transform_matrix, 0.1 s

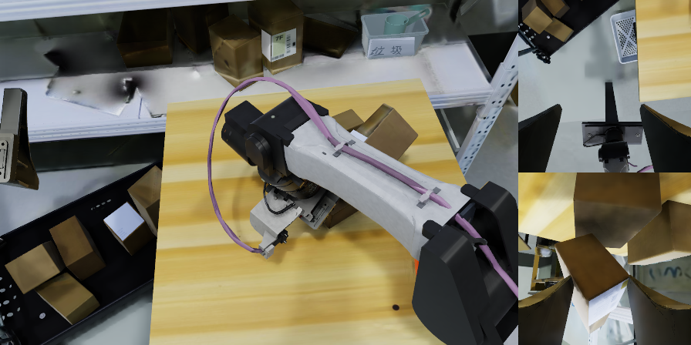R 414 -73 219, 36 -35 -87, 67 74 -2, 57. L 273 347 404, 47 -1 -88, 0 -100 1, 87. Camera -2 -3 794, 59 8 -81, 5 -100 -6
right matrix: -0.648 0.674 0.355 0.414 0.579 0.738 -0.347 -0.073 -0.496 -0.019 -0.868 0.219; gripper: 0.057
left matrix: 0.884 -0.002 0.467 0.273 0.003 -1.000 -0.009 0.347 0.467 0.009 -0.884 0.404; gripper: 0.087

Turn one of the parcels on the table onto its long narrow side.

right matrix: -0.647 0.673 0.359 0.413 0.589 0.740 -0.326 -0.071 -0.485 0.000 -0.875 0.221; gripper: 0.017
left matrix: 0.884 -0.002 0.468 0.273 0.002 -1.000 -0.009 0.347 0.468 0.009 -0.884 0.404
